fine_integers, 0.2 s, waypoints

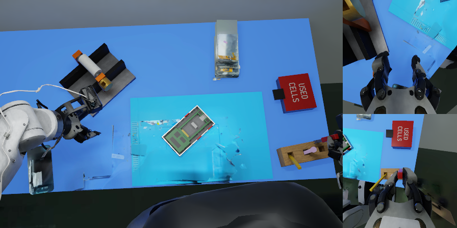R 261 -427 149, 62 4 -78, 2 -100 -4, 11. L 440 220 78, 14 -45 -88, -94 -35 3, 56. Camera 191 26 1005, 25 -5 -97, -19 -98 0
26115,-42663,14918,-29264,-78,-10185,1134,44013,22036,7834,22922,-15812,5444,5583

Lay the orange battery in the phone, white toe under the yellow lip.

24311,-44562,14502,-29787,150,-10043,0,45205,24369,7913,23281,-16163,4822,5629
